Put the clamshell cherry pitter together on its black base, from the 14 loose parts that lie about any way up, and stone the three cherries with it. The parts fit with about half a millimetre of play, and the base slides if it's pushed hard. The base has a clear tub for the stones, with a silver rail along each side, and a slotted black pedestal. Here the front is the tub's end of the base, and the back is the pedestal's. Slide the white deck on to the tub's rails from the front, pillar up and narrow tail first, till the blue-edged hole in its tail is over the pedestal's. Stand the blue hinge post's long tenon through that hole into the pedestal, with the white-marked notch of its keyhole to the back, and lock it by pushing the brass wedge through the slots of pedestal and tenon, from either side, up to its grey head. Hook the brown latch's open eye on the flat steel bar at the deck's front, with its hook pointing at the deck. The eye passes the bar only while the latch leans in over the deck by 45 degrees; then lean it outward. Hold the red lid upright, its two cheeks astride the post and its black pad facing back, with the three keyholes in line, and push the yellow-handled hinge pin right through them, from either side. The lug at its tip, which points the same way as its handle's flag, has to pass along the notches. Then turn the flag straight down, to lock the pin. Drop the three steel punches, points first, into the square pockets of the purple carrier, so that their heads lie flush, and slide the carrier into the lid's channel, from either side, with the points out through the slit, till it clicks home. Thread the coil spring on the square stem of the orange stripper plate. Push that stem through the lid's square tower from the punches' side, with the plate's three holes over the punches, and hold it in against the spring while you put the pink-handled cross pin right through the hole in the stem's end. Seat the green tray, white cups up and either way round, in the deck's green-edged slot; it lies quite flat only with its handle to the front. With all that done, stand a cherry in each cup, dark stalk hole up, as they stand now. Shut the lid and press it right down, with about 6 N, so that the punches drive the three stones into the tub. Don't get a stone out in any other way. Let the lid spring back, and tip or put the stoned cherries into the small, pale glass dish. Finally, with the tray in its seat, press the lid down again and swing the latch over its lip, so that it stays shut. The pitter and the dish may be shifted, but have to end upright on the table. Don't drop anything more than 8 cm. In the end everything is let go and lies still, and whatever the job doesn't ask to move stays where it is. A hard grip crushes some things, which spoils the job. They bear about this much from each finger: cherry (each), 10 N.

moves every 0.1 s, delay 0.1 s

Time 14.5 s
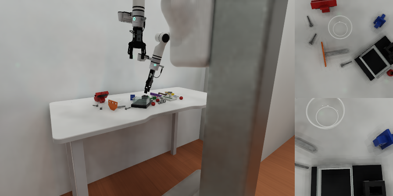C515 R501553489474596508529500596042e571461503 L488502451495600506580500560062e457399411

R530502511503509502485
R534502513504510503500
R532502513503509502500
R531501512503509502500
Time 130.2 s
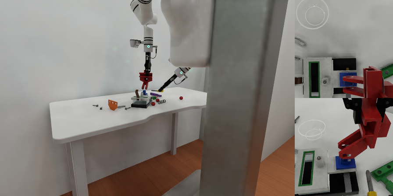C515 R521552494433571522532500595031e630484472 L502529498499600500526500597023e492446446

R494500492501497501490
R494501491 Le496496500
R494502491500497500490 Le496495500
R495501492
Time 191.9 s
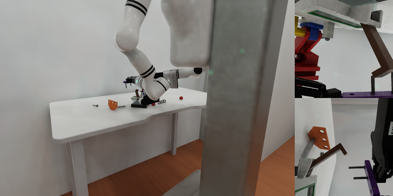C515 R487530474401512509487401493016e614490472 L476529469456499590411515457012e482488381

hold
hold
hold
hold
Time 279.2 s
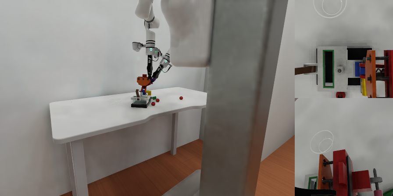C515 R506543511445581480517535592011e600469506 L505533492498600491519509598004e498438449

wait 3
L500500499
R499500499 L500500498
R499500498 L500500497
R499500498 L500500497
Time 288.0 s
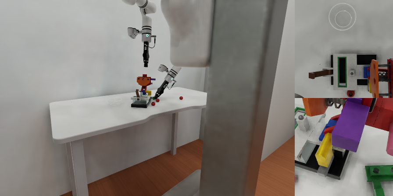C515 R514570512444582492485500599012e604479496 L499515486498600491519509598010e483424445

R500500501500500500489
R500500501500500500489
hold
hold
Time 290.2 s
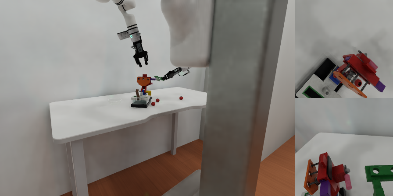C515 R528536518413550499524543587012e632479479 L495512489529594520581465547038e455429423

R504473496487509511490 L496499501511513497500
R504473495487508512490 L496499500511513497500
R503473494486507512490 L496499501511513498500
R502473495486507511490 L496500501511513498500
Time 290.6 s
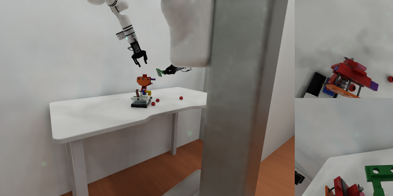C515 R529524517406535502525562574012e635480472 L494511490538588528587456521038e450434415

R501473494487506512490 L497499501512513498500e494519483
R500474493486505512490 L496499501512512498500
R499476493485505512490 L498502498512512499500
R499475493487504512490 L498501500512512499500
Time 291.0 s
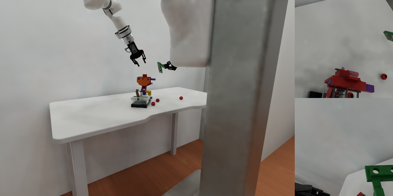C515 R529512514402517505517582555012e636482466 L492510491546581537588454490038e448441408

R498476491486504512490 L499500500513512499500
R497477492486503512490 L498499501513511499500
R496479491486502513490 L498500500513511499500
R495480491485502513490 L498500501514510499500
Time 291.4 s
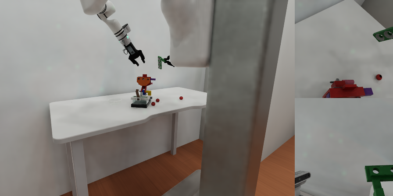C515 R528502511400501507503593537012e634484460 L491509492553573544584460464038e448447402

R494483490485501512490 L499500500514510499500
R493484490486501512490 L498500500514510500500
R492486489486500513490 L499500501514509500500
R492488489486499513490 L499500501514509500500
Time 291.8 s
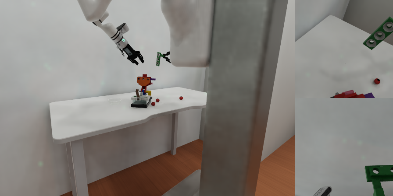C515 R526496508401487510489597519012e630486456 L490508492559564549578471445038e449453399

R491491489485499513490 L499500500515509501500
R489491489486498513490 L499499501515508501500
R487494488486497514490e485507503 L499499500515508501500
R488496489488497513490e486506506 L500499501514507501500
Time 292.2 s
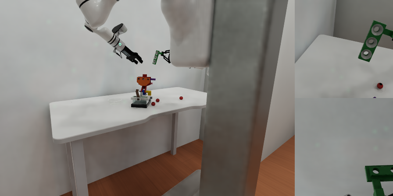C515 R521492502406469512468595496012e623490453 L489507493564553556569492428038e451460397

R493498495492498508490 L501500500508504499500
R494498496497499504490 L501500500505503499500
R493500494 L501500501506503500500
R493502494498499501490 L501499501505502500500
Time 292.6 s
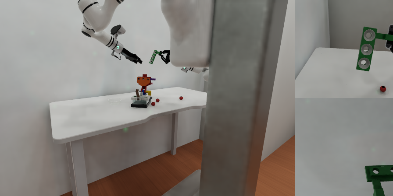C515 R519492501408463513462592489012e619491455 L488507493567547557565500424038e453462397

R494503494e501500505 L501499500505502500500
R494502494499499501490e502499507 L500499500505502501500
R496502498499500501490 L501500500504502500500
R497501499 L500499501507503500500
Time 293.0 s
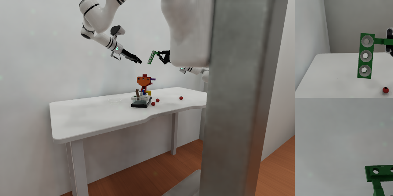C515 R516493499408462513460591487012e619491456 L488507493568544559562508422038e454464397

R498499498 L500499501509504501500
L502499501505502500500
L502499501
hold
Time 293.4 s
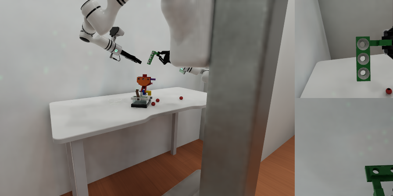C515 R516493498409462513460591487012e618491456 L488506493569540560560515421038e455465398

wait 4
L511498507
L521497514
L526497516
L522498515
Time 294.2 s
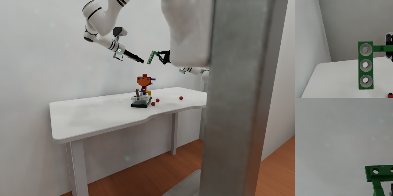C515 R516493498409462513460591487012e618491456 L493505497569540560560514421038e456466399

L518499512
L514502510
L511504508
L509504507
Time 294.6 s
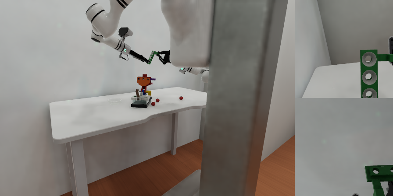C515 R516493498409462513460591487012e618491456 L500505502570539560560515421038e458467402

L507504505
L506504504
L506504504
L505504504
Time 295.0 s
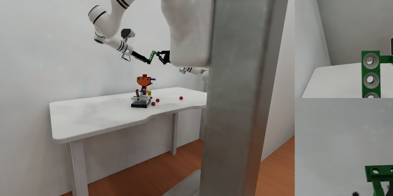C515 R516493498409462513460591487012e618491456 L502507504570539560560515421038e459468404

L504503503
L503503502
L502502502500501500494
L502502501500501500494
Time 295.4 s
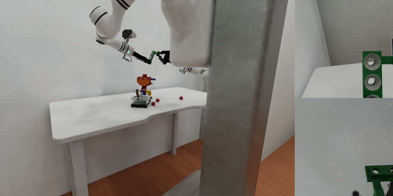C515 R516493498409462513460591487012e618491456 L503508505570539560559515421036e460469405

L502500500500500500479
L501500500500500500482
L500501500500500500488
L500501500500500500488
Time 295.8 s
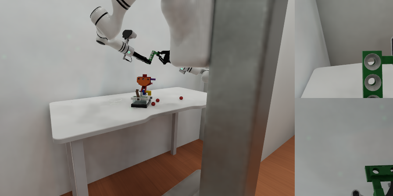C515 R516493498409462513460591487012e618491456 L504508506570539560559515421027e460469405

L500501500500500501488
hold
hold
hold
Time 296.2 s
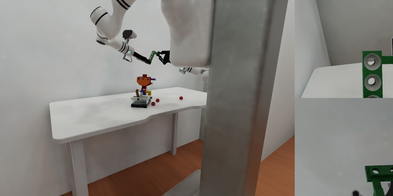C515 R516493498409462513460591487012e618491456 L504508506570539560559515421027e460469405

hold
R500500500500500500514
R500500500500500500511
R500500500500500500509
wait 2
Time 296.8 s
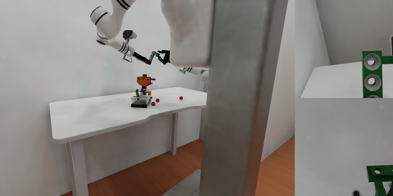C515 R516493498409462513460591487022e618491456 L504508506570540560559515421027e460469405

hold
R507503499
R512506498
R511507500
R509505501
R509504501
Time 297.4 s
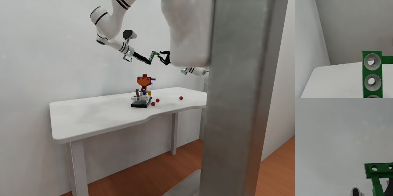C515 R519494497409461513460591486022e619491455 L504508506570540560559515421027e460469405

R509504501
R508504501
R508504501
R509504501
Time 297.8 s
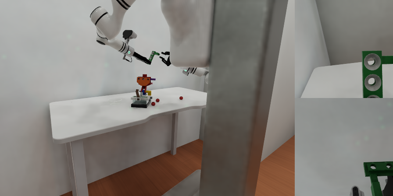C515 R522496497409461513460591486022e620491455 L504508506570540560559515421027e460469405

R507504501
R504503502
R502501502
R501501502
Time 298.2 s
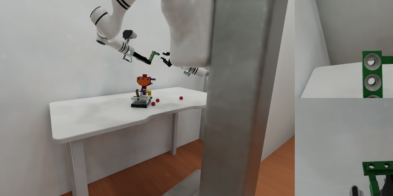C515 R524496496409462513460591486022e621490455 L504508506570540560559515421027e460469405

R501501502
hold
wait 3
L497503491500500502490
L493507482499501504490
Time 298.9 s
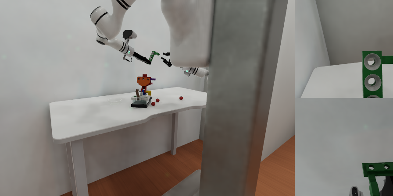C515 R524497497409462513460591487022e621490456 L504508505570540560559515421027e459468405

L490513479497503511490
L490514480496504517490
L489513482497506519490
L487515482497506519490
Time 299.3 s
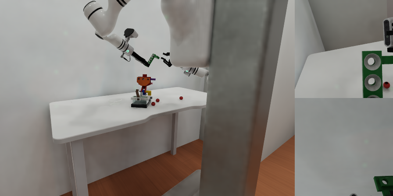C515 R524497497409462513460591487022e621490456 L501512497564554554552521417027e455465400

L487516482496507519490
L487517482496508519490
L487518483496508519490
L487519483495508518490
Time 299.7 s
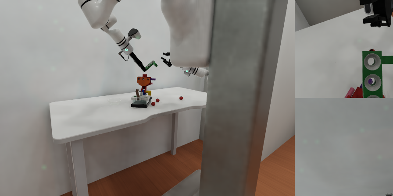C515 R524497497409462513460591487022e621490456 L495521488551575543535528411027e451457400

L487520483494509517490
L487521484494510517490
L488522485494510517490
L488522486494510516490e504497517
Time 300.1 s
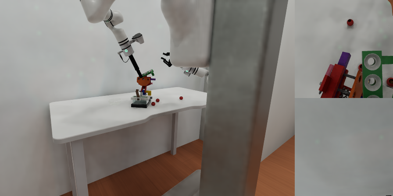C515 R524497497409462513460591487022e621490456 L491529482537587531519526405027e450453404

L489523488493511516490e507499520
L492525489492511515490
L493525492492511514490
L493525494492510514490
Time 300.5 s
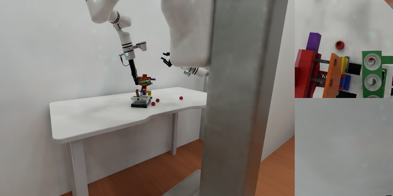C515 R524497497409462513460591487022e621490456 L485539476520597517499517402027e453452412

L497514498495506508490
L499512500495506507490
L496516498494507509490
L500515499494507507490
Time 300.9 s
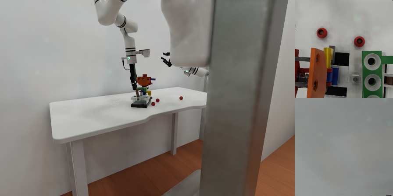C515 R524497497409462513460591487022e621490456 L482547474506600505486506401027e458452421

L500512500496505504490
L499510501498503503490
L500509500499502502490
L500508501499502502490
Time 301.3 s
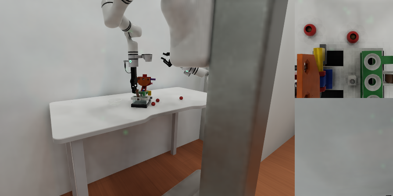C515 R524497497409462513460591487022e621490456 L482551474502600501482502402027e462453426

L499508501
L500507501
L500508500
L500506499
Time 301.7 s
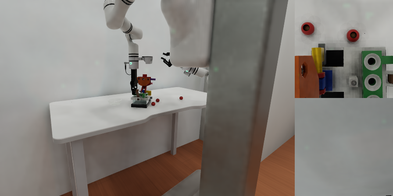C515 R524497497409462513460591487022e621490456 L482553475501600501480501402027e464454427

L500504499
hold
hold
hold
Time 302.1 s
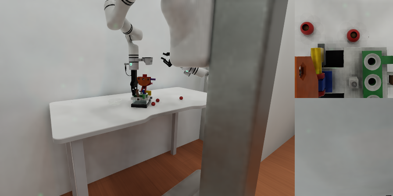C515 R524497497409462513460591487022e621490456 L482555475501600501480501402027e464455427

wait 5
L500501500
hold
hold
L500501500
L500502500
L500502500
L500502499
L500502500
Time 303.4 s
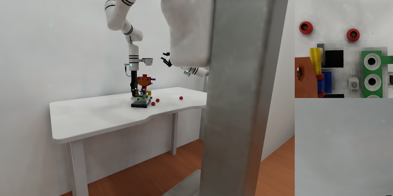C515 R524497497409462513460591487022e621490456 L482555475500600501480501402027e465456427

L500502500
L500502500
L501502500
L501502499
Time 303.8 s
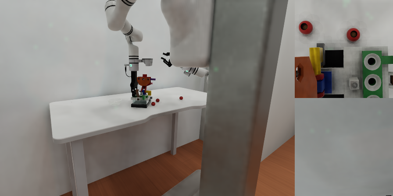C515 R524497497409462513460591487022e621490456 L482556475500600501480501402027e465456427

L501502499
L500502499
hold
L500502500
L500502500
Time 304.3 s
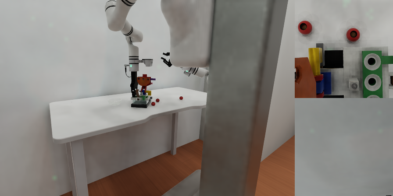C515 R524497497409462513460591487022e621490456 L482557474500600501480501402027e465456427

hold
hold
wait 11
L500502500499500499514
L500502500499500499505
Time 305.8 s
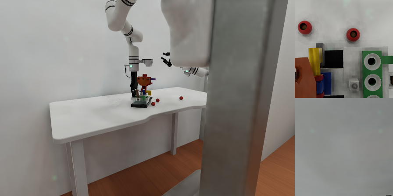C515 R524497497409462513460591487022e621490456 L481557474501600500480500402030e465456427

hold
hold
hold
hold
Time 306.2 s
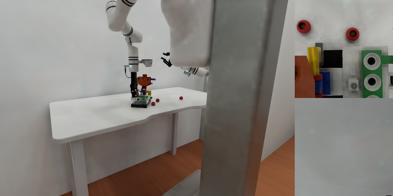C515 R524497497409462513460591487022e621490456 L482557474501600500480500402032e466456427

hold
L500493500
L500485500
L498478500
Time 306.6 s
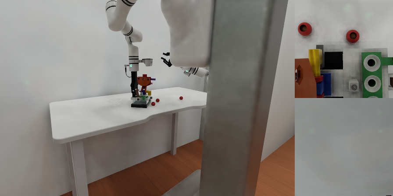C515 R524497497409462513460591487022e621490456 L483555474502600500480500402032e465455427

L496476500
L496485500
L497495500
hold
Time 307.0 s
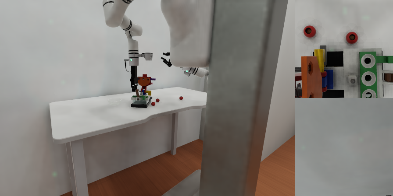C515 R524497497409462513460591487022e621490456 L482549475501600500480500402032e463452427

hold
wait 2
R510507497500500500477
R519514495501500499477
R516517497507503494489
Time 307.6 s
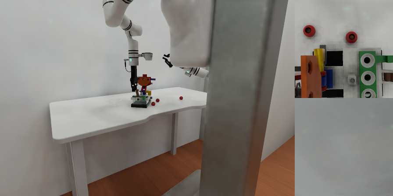C515 R528500496408462513461591487000e622490455 L482549474501600500480500402032e463452427

R510514498512506490500
R508516497513506488500
R508518497513505488500
R506519496514505488500
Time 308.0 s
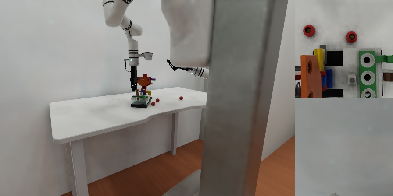C515 R531505495405472514473596506000e626488452 L482549474501600500480500402032e463452427

R505520496514504487500
R503521496514503487500e512493493
R503521497514503488500
R501522496514503488500
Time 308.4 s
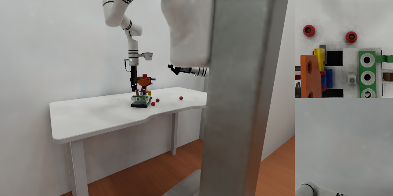C515 R532514493402488515493595531000e630486448 L482549474501600500480500402032e463452427

R500523496514502487500
R499523496514501488500
R498523496514501488500
R497524497514501487500
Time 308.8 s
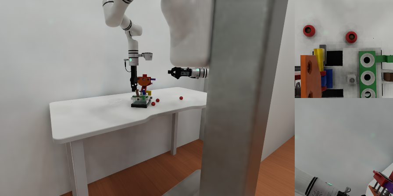C515 R532523492401501516508587549000e631485445 L482549474501600500480500402032e463452427

R496523496514500488500
R495524495514499488500e502498499
R493524496514498488500e502499500
R494523498514498488500
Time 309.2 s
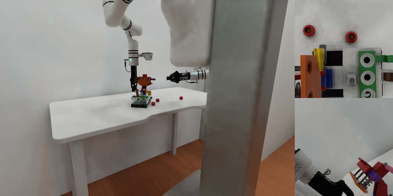C515 R530534490403517517524569568000e631484443 L482549474501600500480500402032e463452427

R493523497514497487500
R491522496513496488500
R492522498514496488500
R490521497514495488500
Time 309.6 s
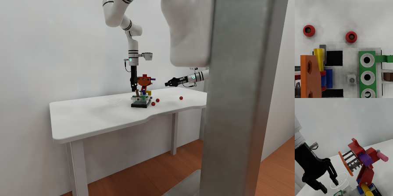C515 R528543489406529517530551581000e631485443 L482549474501600500480500402032e463452427

R488520498514495488500
R488520499514494488500
R488519499513494488500e501502516
R488518500513493488500e503502523
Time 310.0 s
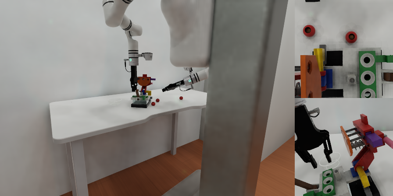C515 R523554487412544517530526592000e630486447 L482549474501600500480500402032e463452427

R490518502514492488500
R489516503514492488500
R488514503513492488500
R486512508510494493500
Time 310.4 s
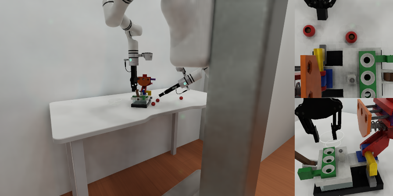C515 R518562484419557514522507597000e629487458 L482549474501600500480500402032e463452427

R487510517507498498500
R486511504
R488507494e488507493
R490503498e491503506
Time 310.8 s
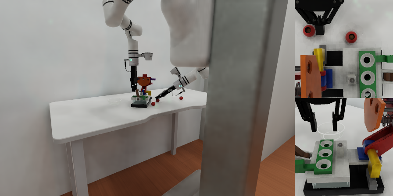C515 R513566489420557517519498598000e624488468 L482549474501600500480500402032e463452427

R490501500497501500500e492500515
R491500501e493499516
R494500503
R495501502
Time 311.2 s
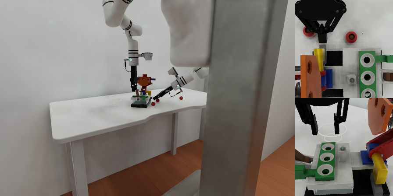C515 R510566490420558516520500598000e621488470 L482549474501600500480500402032e463452427

R494500500
R494499500
R494500500e495499510
R494500500e494499510
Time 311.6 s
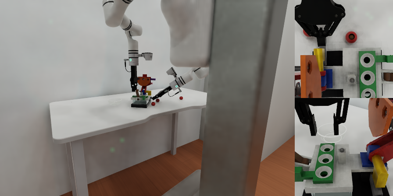C515 R509566490420558516520501598000e620488472 L482549474501600500480500402032e463452427

R497499502503499500500
R498498501
R498498500e499500503
R498498500
